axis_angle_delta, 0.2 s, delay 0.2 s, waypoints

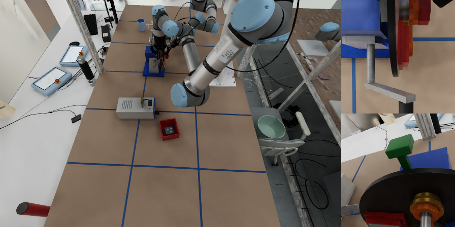R 412 -31 221, 71 38 -59, 14 -90 -41, 0. L 464 125 265, 0 0 -100, -100 3 0, 38. Camera 377 1107 1048, 1 -55 -83, -100 -3 1

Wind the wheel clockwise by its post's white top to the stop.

right position: 0.1 -2.0 0.3; rotation: 1.00 -0.04 0.04 0.3; gripper: 0.0
left position: 0.1 0.0 0.1; rotation: -0.61 -0.26 -0.75 0.4; gripper: 3.8
